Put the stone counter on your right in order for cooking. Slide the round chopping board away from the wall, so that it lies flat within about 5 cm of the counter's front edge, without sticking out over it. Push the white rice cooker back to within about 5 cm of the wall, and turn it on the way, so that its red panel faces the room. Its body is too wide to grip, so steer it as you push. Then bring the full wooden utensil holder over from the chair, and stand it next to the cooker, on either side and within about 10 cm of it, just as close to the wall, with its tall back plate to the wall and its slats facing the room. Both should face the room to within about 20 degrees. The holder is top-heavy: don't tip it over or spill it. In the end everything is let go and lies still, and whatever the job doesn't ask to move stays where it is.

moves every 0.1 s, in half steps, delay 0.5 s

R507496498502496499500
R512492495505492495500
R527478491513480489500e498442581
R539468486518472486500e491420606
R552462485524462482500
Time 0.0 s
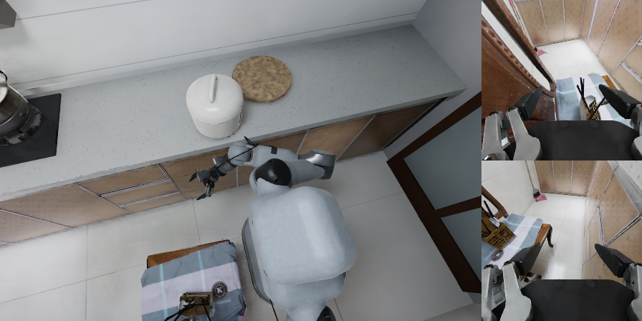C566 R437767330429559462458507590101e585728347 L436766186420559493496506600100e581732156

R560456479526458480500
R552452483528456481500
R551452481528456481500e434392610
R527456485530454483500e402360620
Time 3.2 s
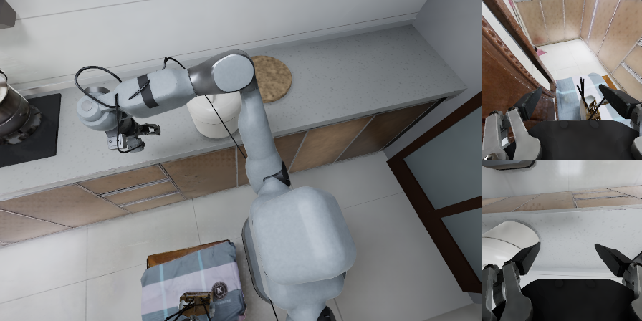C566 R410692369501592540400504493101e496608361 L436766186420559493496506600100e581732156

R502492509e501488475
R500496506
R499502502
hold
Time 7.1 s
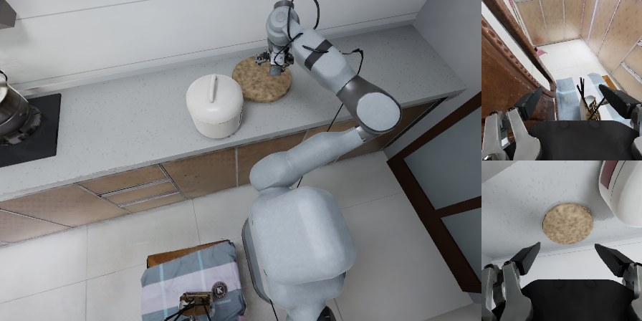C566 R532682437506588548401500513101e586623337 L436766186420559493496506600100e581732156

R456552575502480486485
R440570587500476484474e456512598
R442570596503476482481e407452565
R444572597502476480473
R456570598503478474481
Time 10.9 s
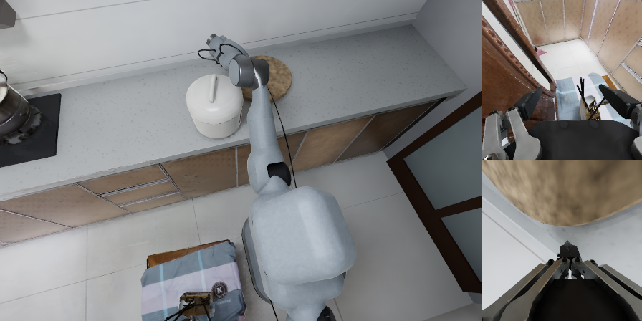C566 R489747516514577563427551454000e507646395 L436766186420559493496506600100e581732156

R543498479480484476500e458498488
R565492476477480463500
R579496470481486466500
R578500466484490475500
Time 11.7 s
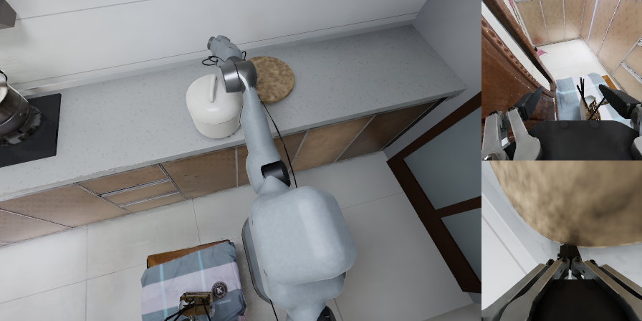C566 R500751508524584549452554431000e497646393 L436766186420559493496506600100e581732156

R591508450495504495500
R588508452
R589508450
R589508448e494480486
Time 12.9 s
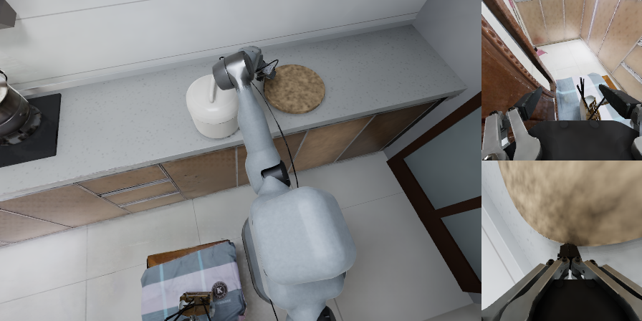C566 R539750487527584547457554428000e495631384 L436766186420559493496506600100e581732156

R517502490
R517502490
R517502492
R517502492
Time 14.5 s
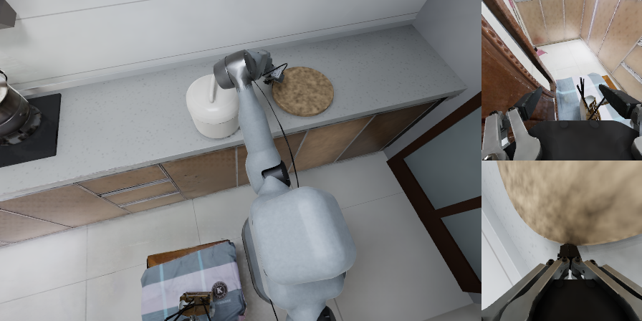C566 R548751483528584547457554428000e496629383 L436766186420559493496506600100e581732156

hold
hold
hold
hold
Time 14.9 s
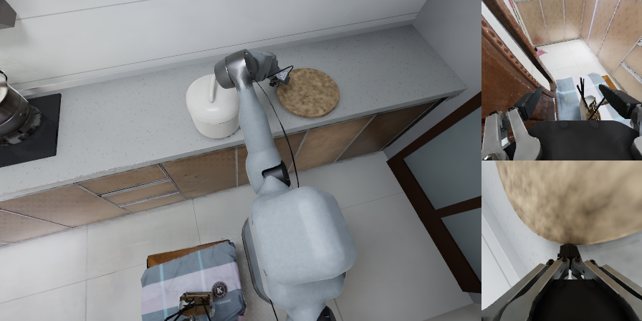C566 R553751480529584546457554428000e496629383 L436766186420559493496506600100e581732156

hold
R500490500
R498482501
R491460502
R483442501501500502500
R469442471501498511514
R459454437501498519513
R456472398499500527527
R452482381496500530520e501434423
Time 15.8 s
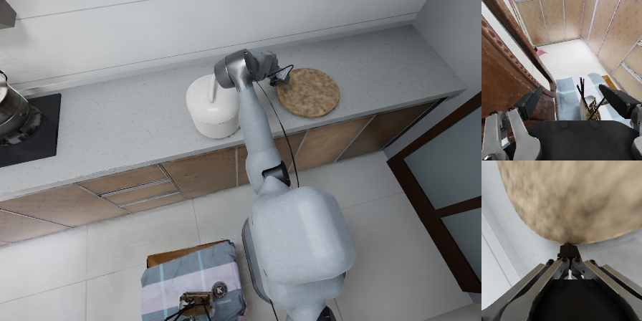C566 R553748478529585545456553428000e496626380 L436766186420559493496506600100e581732156

R453486371495500532529e503440422
R456484374496500530521
R455482371498500531529
R452484373497500532520
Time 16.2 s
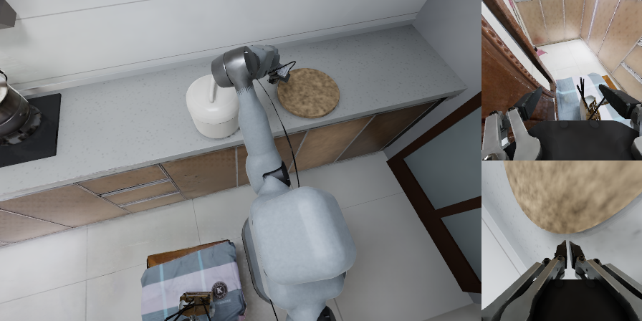C566 R546738468519587546451549428016e496616370 L436766186420559493496506600100e581732156

R452484374495500532529
R451484378496500530521e516466419
R449486392498500529530e505476429
R450488403499500527521
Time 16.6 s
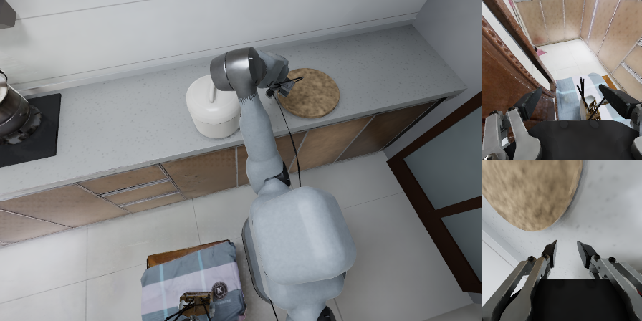C566 R537734442500590544442536426049e498603354 L436766186420559493496506600100e581732156

R440492419499500527518
R427496428497500526508e498492456
R414506449497500524500e484500477
R411512469499498518500
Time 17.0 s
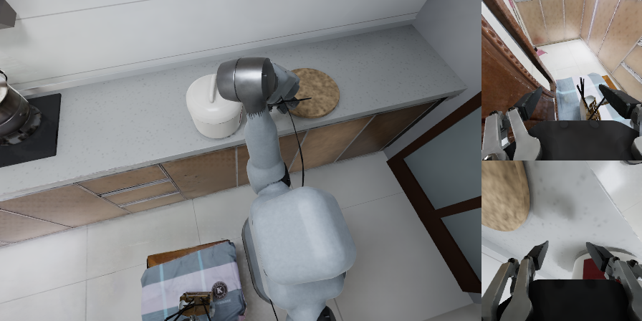C566 R527731418481589541436520426082e503596338 L436766186420559493496506600100e581732156

R414512482500496516500
R422510489500496515500
R445506495501498511500e492502506
R461504498500498506500e486504504
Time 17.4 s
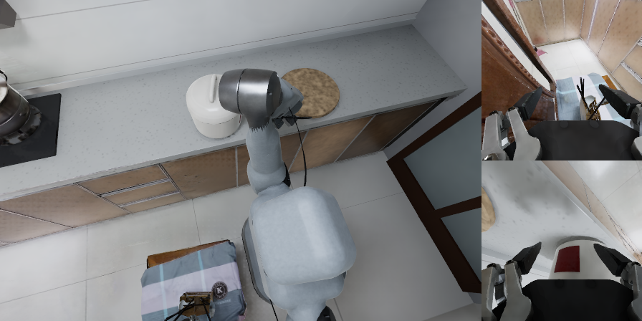C566 R513731404465585540433507426099e504593330 L436766186420559493496506600100e581732156

R483502501
R491500504
R496498505
R496496505
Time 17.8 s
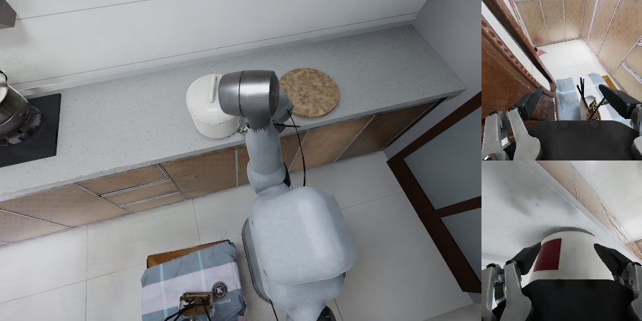C566 R499734401457581539433500426099e503593329 L436766186420559493496506600100e581732156

R496496505
R496496505
R496496505
R497498503
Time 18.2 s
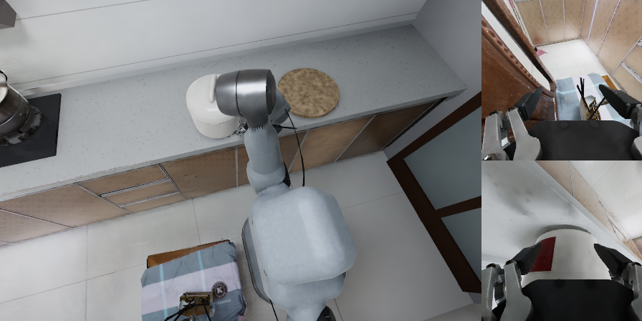C566 R497734400456581538433499426099e502594330 L436766186420559493496506600100e581732156

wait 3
R490498506
R482498512
R472500517500502500500
R467500520
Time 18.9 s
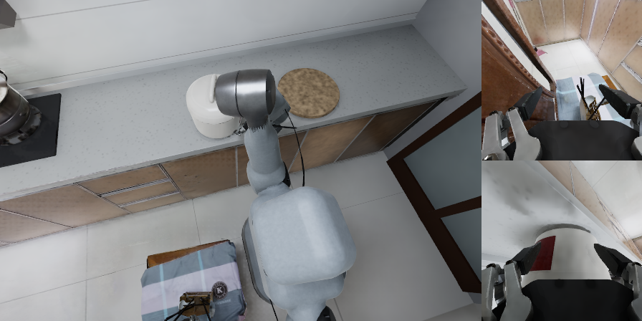C566 R497734400456581538434499425099e502594330 L436766186420559493496506600100e581732156

R469502516500502500500e473506501
R474502518e470508502
R467502516501508498500
R453496518502516501500
R440490523506520502500
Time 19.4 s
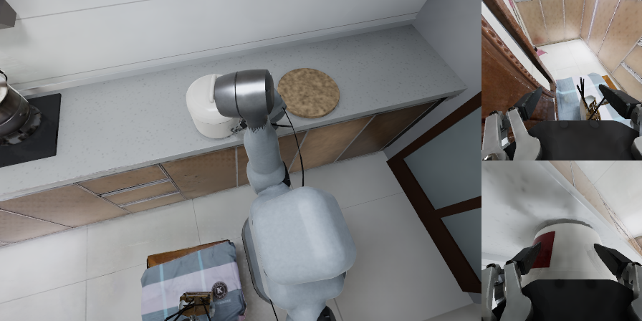C566 R492734404456581539432499426099e500594329 L436766186420559493496506600100e581732156

R438492520504520501500
R431492524504524501500
R422490528504528501500
R500500500500500500500
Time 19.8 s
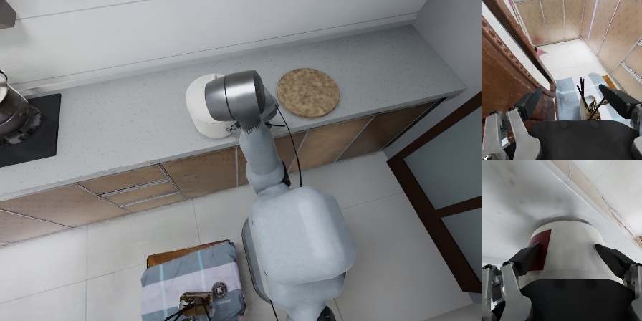C566 R487735405461582541427499432103e496595328 L436766186420559493496506600100e581732156

R500500500500500500500
R487500501
hold
hold
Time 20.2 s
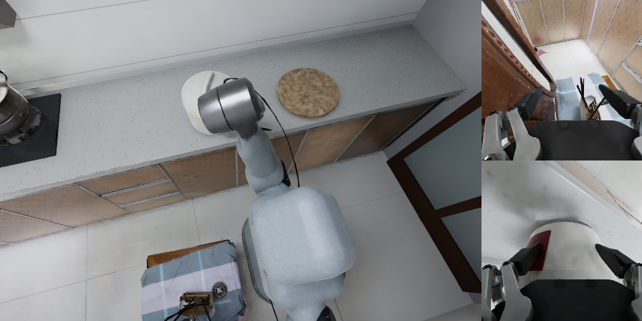C566 R481736404465583544420498440102e494595323 L436766186420559493496506600100e581732156

hold
R499502502
R498500508
R496500515502498499500
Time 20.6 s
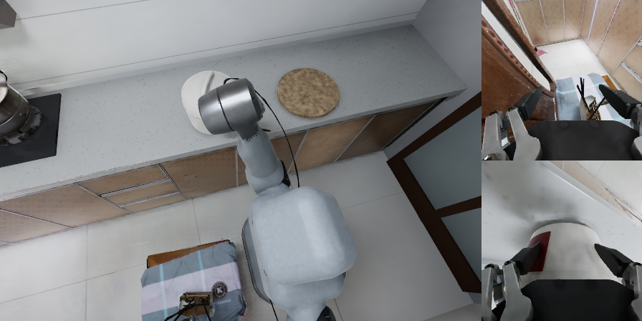C566 R481735404465583544420498440100e494595323 L436766186420559493496506600100e581732156

R492500521
R482500520502502501500
R471496523502506501500
R461492527504510501500
R454486531506512502500
R452484532508514502507
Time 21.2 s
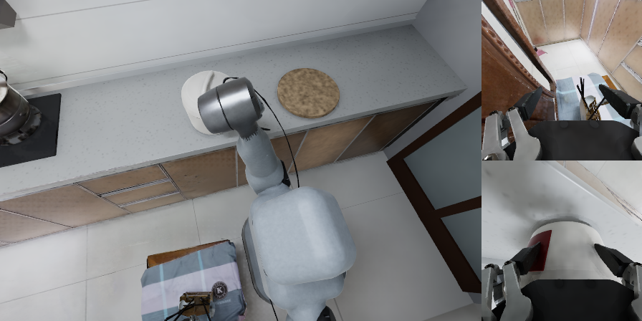C566 R481736406466583544420499440101e493595324 L436766186420559493496506600100e581732156

R449482534508514502500
R449482536507514504500e504498501
R446482537507514504500e510496507
R444482538507514504500
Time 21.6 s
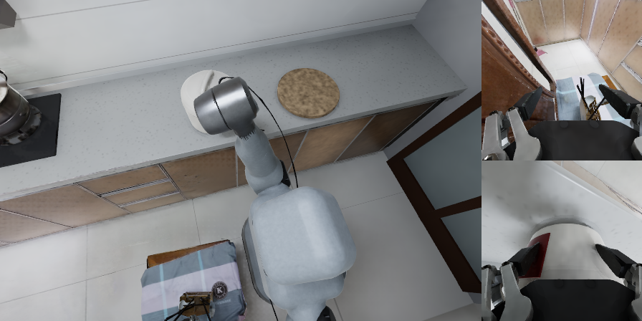C566 R477738407471585545415499447103e491596324 L436766186420559493496506600100e581732156

R443482540507514504500
R443482542509516505500e498502514
R445480543509516505500e505500520
R442480544509518507500
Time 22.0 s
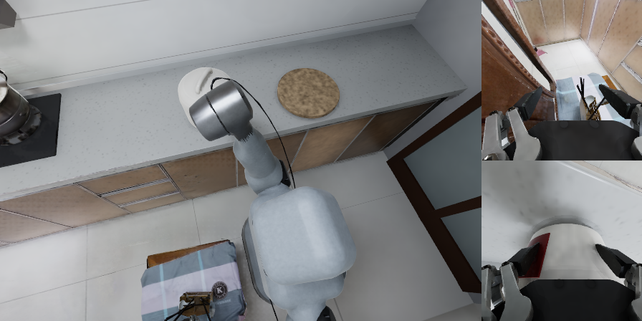C566 R471738410478585549409500458103e489597322 L436766186420559493496506600100e581732156

R443480547509518507500
R444480551509518505500
R446480551510518503500e493508533
R446480553512520503500e497508541
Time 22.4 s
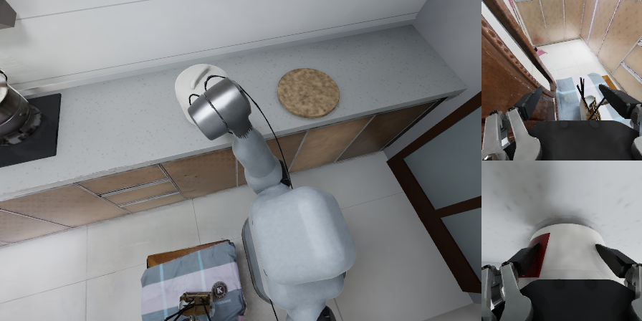C566 R464738413485584552404501471103e487598324 L436766186420559493496506600100e581732156

R446480553510522507500
R449482556509520505500
R452482561510520503500
R453482564512522503500
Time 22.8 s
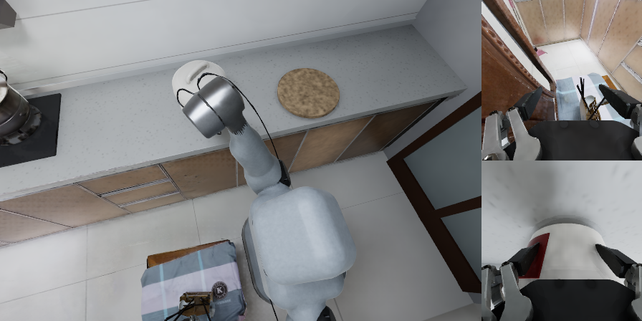C566 R457738419493583555401502485103e484600328 L436766186420559493496506600100e581732156

R456482562512524503500e474526534
R461482566510524503500e475526539
R463482566510524503500
R468482570512524501500
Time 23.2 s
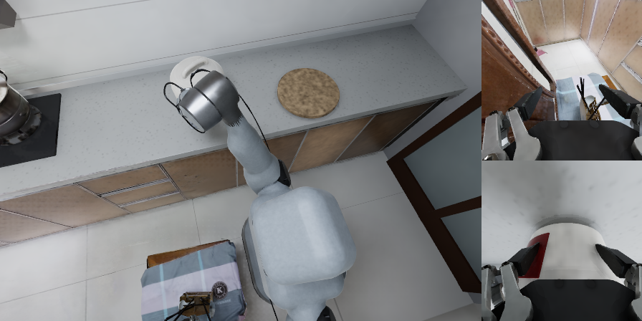C566 R449738425501582557400501501103e481603334 L436766186420559493496506600100e581732156

R469482572512524501500
R477482575510524501500
R482482578510524501500
R493482579513520499500
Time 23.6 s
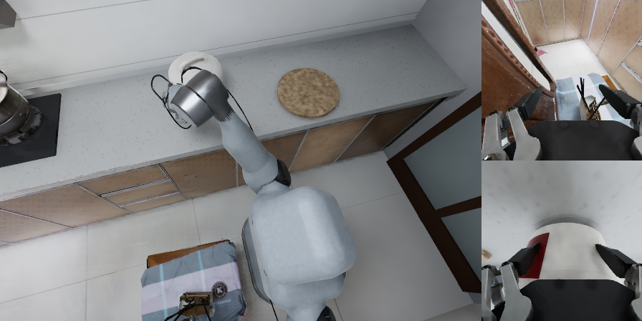C566 R443738433511581558402501518103e474609340 L436766186420559493496506600100e581732156

R503482580513516499500
R516484575511510499500e501522540
R525484573511504499500e510514538
R530486571511502499500
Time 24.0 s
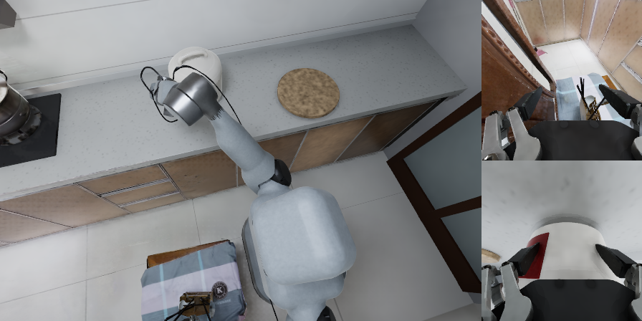C566 R438738442521580557406501534103e468616346 L436766186420559493496506600100e581732156

R533486569509502498500
R537484568509504496500
R537484568511504497500
R534484557509502496500
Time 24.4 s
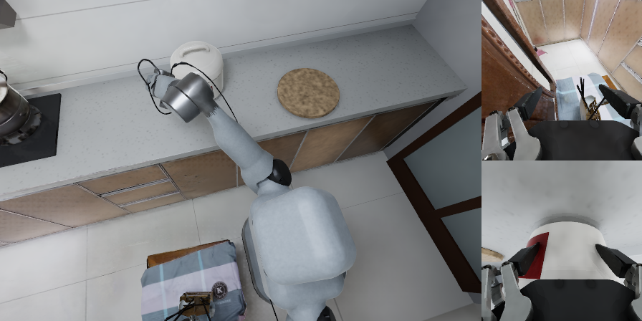C566 R438737453525578558408500539103e466621353 L436766186420559493496506600100e581732156

R529486543507502496500
R522486531507504498500
R520486526507504498500
R520484524507502498500
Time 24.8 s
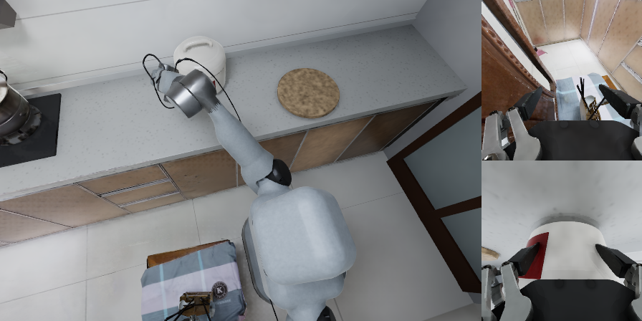C566 R441738461525576560408499540103e467624357 L436766186420559493496506600100e581732156

R518484524507502498500
R519484522507502498500
R519484522507504498500
R519484522507504498500
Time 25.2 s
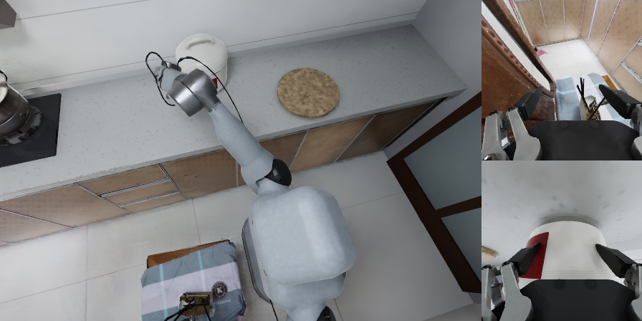C566 R442738464525576560408499539103e467625359 L436766186420559493496506600100e581732156

R519484522507504498500
R515480513507502498500
R513476506507502498500
R502468478505498497500
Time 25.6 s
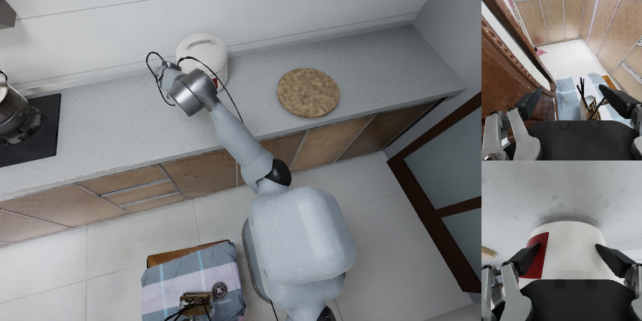C566 R442738464524576560408498539103e467624358 L436766186420559493496506600100e581732156

R493466452503494497500
R476476406496472499500
R465488374494452500514
R470496355490444499500
R473500349490444497500e578428443
R472500349490442497500e588436458
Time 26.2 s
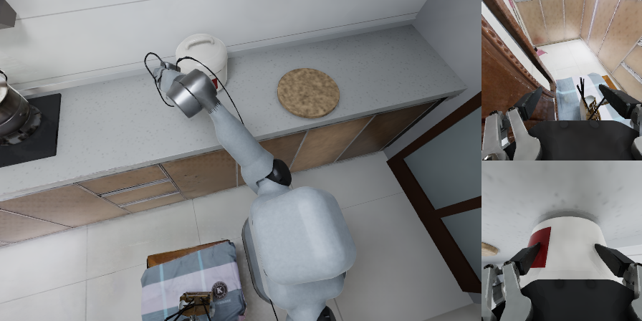C566 R442732460525573563407499538101e469619352 L436766186420559493496506600100e581732156

R465504343489438501500
R470508338492434500500
R476514333492430498500e592464490
R483518352495436496500e588476520
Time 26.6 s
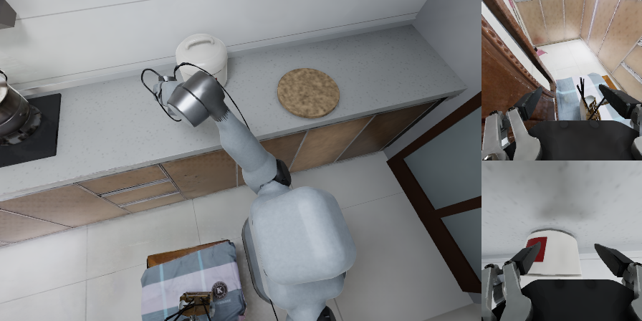C566 R433729435500575566400500500101e477606338 L436766186420559493496506600100e581732156

R483518373494446500500
R486520380496448499500
R487520382498446499500e547498532
R488522378498444499500e545502548
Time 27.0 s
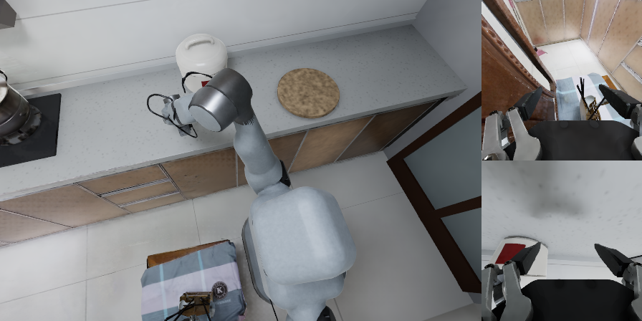C566 R426729404471578555412501453101e492597331 L436766186420559493496506600100e581732156

R485524373496444499500
R488526372496442499500
R491530375498440499500e500512537
R497538377498442499500e488516544
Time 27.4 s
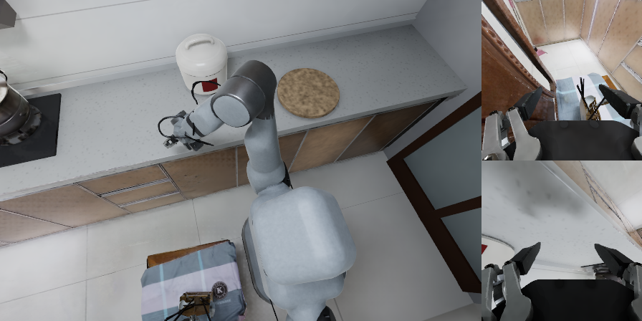C566 R422733380453579539437501422101e503594334 L436766186420559493496506600100e581732156

R498536375496444499500
R503540378498444499500
R504544381498446501500
R513552373496444501500e432532529
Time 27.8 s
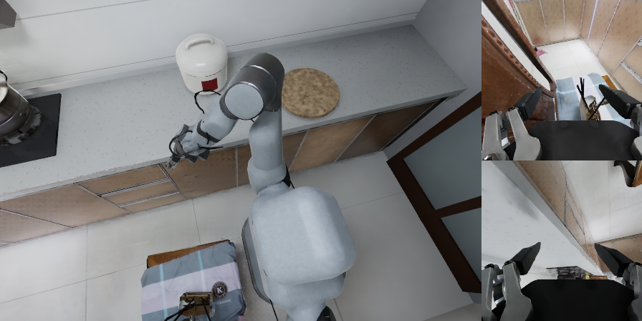C566 R419738356442580516475501403101e506595339 L436766186420559493496506600100e581732156

R516556367496442501500e422540528
R521564365493444502500
R523568365493444502500
R531576367493444502493
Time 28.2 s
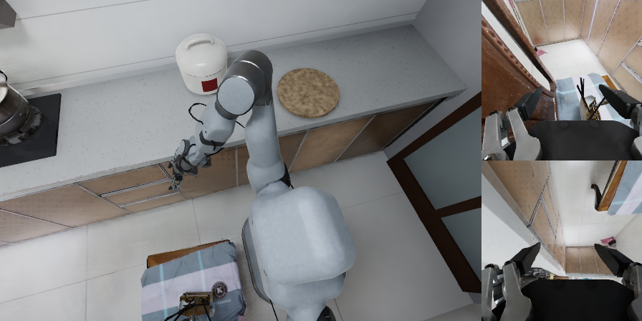C566 R418745331440579491515500401101e498599345 L436766186420559493496506600100e581732156

R531578367493446504493
R536582369491448504493e388602506
R538584370490448506500e398614509
R533580374488454505500
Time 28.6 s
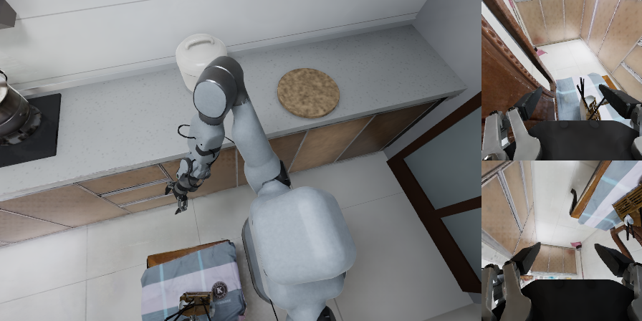C566 R421757304447577464555498416101e480609347 L436766186420559493496506600100e581732156

R530578376491456504500
R525578380490458506500e426612467
R521578381490460506500e438620477
R508576388489470503500
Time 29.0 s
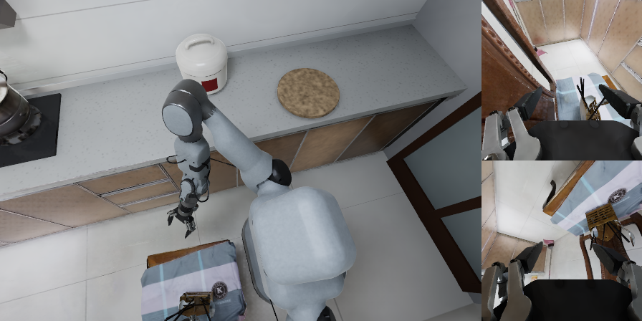C566 R428772277463572442583497444093e458626344 L436766186420559493496506600100e581732156

R503574387489472503500
R499566406491478502500e470598460
R495558420493482502500e481590478
R492538446494490500500
